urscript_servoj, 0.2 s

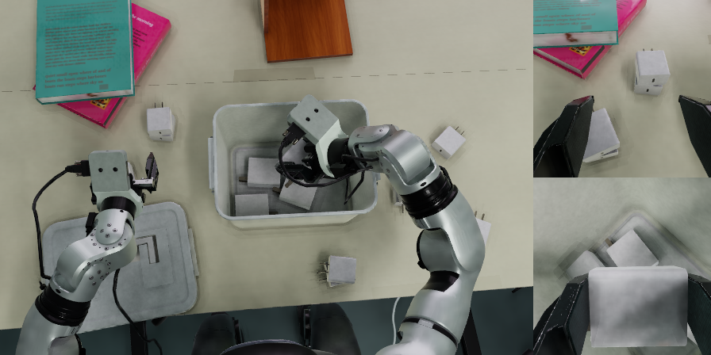R joints -77 -47 32 13 64 77 23, 338 -47 125, 27 59 -76, 72 -64 -25, 56. L joints -31 59 -8 -26 -89 46 47, 349 209 117, 87 -1 -50, -1 -100 1, 62. Camera 78 7 918, 28 -1 -96, -5 -100 0
servoj([-1.3368, -0.8222, 0.5597, 0.2326, 1.1254, 1.3500, 0.4027]) # right
rq_move(79) # right
servoj([-0.5417, 1.0339, -0.1403, -0.4621, -1.5509, 0.7989, 0.8183]) # left
rq_move(62) # left

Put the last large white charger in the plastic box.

servoj([-1.3479, -0.7583, 0.6063, 0.2570, 1.1019, 1.3201, 0.4145]) # right
rq_move(157) # right
servoj([-0.4705, 0.9839, -0.1447, -0.4772, -1.4871, 0.7342, 0.9201]) # left
rq_move(58) # left
